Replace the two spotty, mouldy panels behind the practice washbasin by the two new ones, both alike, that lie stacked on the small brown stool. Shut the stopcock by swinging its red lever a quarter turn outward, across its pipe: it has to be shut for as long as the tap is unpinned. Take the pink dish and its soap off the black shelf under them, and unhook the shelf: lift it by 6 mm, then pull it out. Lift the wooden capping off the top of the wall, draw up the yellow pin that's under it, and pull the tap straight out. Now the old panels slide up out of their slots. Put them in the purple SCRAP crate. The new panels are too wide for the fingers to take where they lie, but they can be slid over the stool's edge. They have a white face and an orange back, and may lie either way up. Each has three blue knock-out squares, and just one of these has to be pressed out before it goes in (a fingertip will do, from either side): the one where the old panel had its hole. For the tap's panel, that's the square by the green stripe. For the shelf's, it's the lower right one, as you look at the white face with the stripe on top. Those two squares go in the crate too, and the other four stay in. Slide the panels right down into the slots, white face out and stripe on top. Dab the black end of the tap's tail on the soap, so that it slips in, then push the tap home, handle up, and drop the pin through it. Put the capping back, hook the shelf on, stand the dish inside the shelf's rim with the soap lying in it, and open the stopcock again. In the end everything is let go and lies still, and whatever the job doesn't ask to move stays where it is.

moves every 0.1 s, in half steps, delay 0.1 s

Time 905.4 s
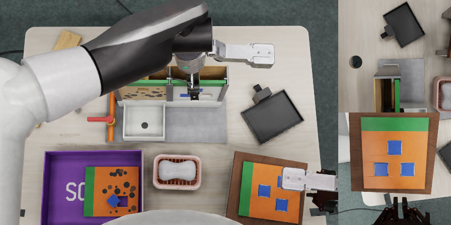C576 R577741264478597504514499599018e628632205 L514730324512599500499501400015e446637284

R500500500500500500540
R500500500500500500529 L500472498
R500500500500500500516 L500444498
L472446501
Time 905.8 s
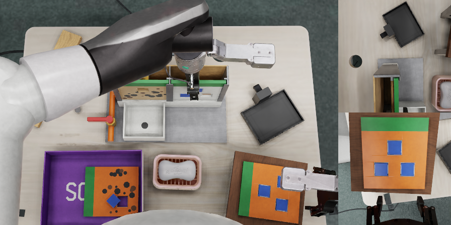C576 R577741264478597504514499599066e628632205 L514728324511599500499500400023e444635284

L444466503500500502500
L432480501
L432486501
L426492502500500502500
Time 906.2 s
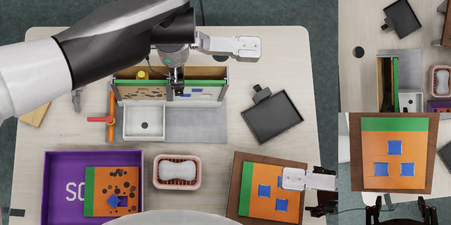C576 R577741264478597504514499599068e628632205 L502721324511599500499500400023e434629284

L424494502
L454496500500500502500
L452496500500498504500
L440496497
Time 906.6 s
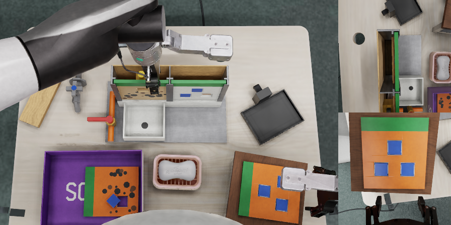C576 R577741264478597504514499599068e628632205 L491721324509600501499501400023e425626282

L432496501
L452496500498500502500
L474512499
L488524501
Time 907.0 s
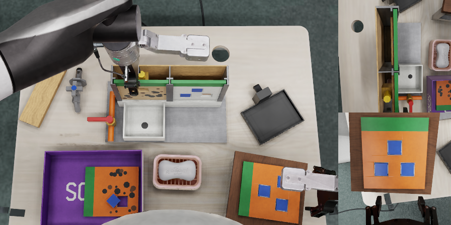C576 R577741264478597504514499599068e628632205 L481721324507600500499500400023e419625281

L490530498
L492524498
L494520498
L494516500
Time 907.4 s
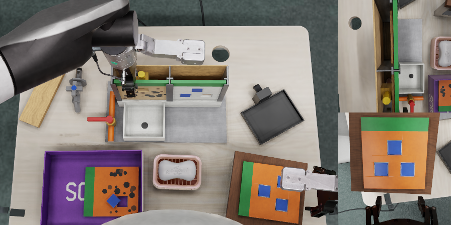C576 R577741264478597504514499599068e628632205 L479726324507600500499500400023e419628281

L494516500
L494514500
L494514498
L496512498
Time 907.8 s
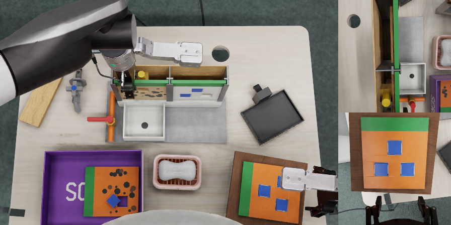C576 R577741264478597504514499599068e628632205 L478729324507600500499500400023e419629281

L496506500
hold
hold
hold
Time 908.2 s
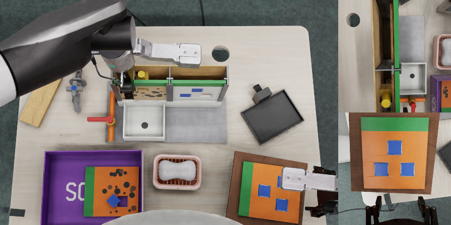C576 R577741264478597504514499599068e628632205 L478730325507600500499500400023e418630281

hold
L500500498500500500477
L500498498500500500477
L500498500500500500486
L500500500500500500493
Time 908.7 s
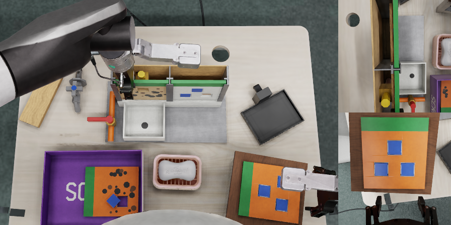C576 R577741264478597504514499599068e628632205 L478730324507600500499500400008e418629280

L500470500500500500492
L500440500500500500492
L504450502
L504448502
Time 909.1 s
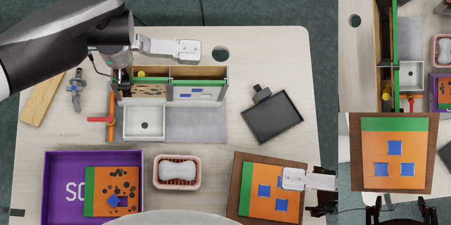C576 R577741264478597504514499599068e628632205 L478723324507600500499500400008e417625280

L502434500
L504422502
L504444502
L504444500
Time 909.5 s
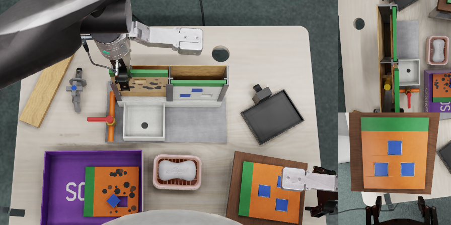C576 R577741264478597504514499599068e628632205 L478712324507600500499500400008e416619279

L502432500
L504420502
L504442502
L502444494504502498492
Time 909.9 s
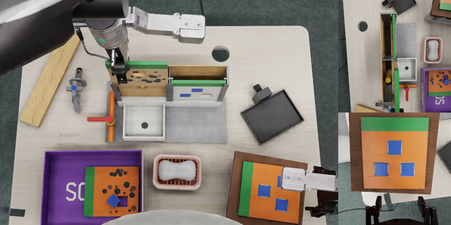C576 R577741264478597504514499599068e628632205 L478698324507600500499500400008e415611276

L497434488504506496492
L497430488504506496492e487446471
L489458473511516489492e452462458
L476484451519528485492
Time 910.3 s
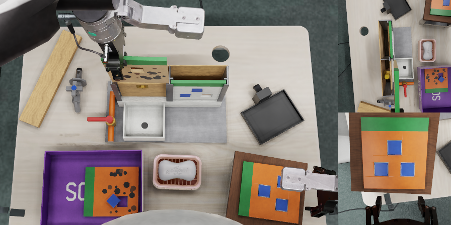C576 R577741264478597504514499599068e628632205 L477688321511599504492505400008e409605270

L469500437517530483492
L473504441517530481492
L475512447517530481492
L473520449515530481492
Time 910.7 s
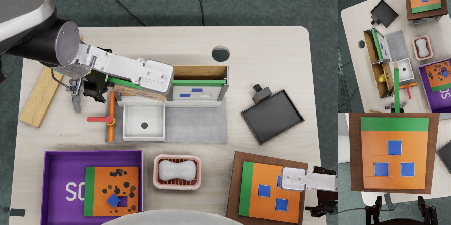C576 R577741264478597504514499599068e628632205 L471689309526596513471520407008e392607258

L476528451515530483492
L476534455517528483492
L478542457517528481492
L478548459515528481492
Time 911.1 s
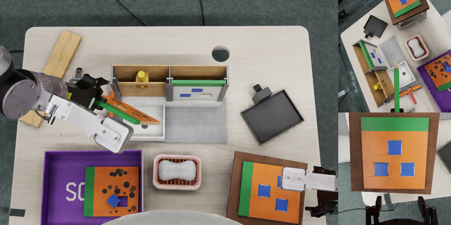C576 R577741264478597504514499599068e628632205 L466696301541590518453537420008e379616244

L480552459513528481492
L480552461513528481492
L478554461513528481492e475552435
L478554461515528481492e481548441
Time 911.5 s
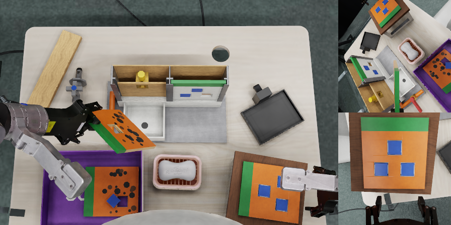C576 R577741264478597504514499599068e628632205 L462707293556582516442552438008e373625231

L476554461515528481492
L478554461513528481492
R500512500497502484500 L476554463513526483492
R502526500497502470500 L476554461513528483492
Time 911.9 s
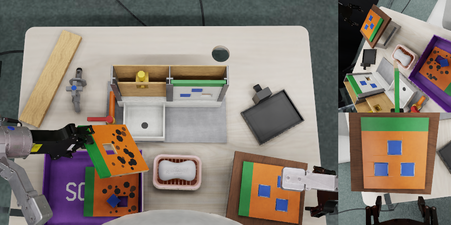C576 R579742264483599503516499599068e628633209 L458717286569571512438567459008e371631225

R486528499495496472500 L478554461513528483492
R482528497495496474500 L478556461513530483492
R472516501497498486500 L478558461513530483492e505526526
R462506500 L478560461513528483492e508532532
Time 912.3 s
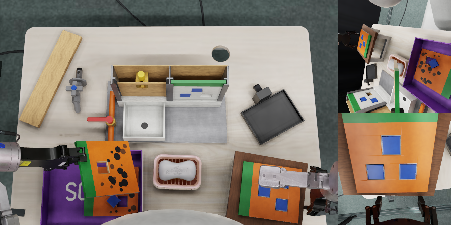C576 R576747264501600500515499599068e627637221 L453728278579561503440578482008e372634228

R468500504 L486564467511524479492
R470498503 L491570470509520482492
R476500503 L493562476507516486492
R476500503 L497558484503510486492
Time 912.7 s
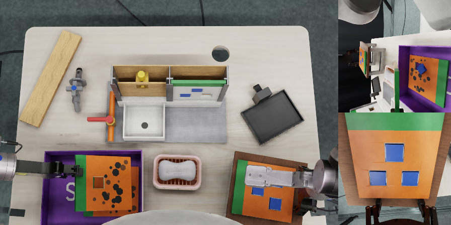C576 R571747264501600500515500599068e626639227 L450740273586550496450586498008e375642237

R478500503 L504554494501504486492e526556533
R480500503 L506550492500502490492e523554523
R484500503 L506538496500500490492
R486500501 L506526498500502492492
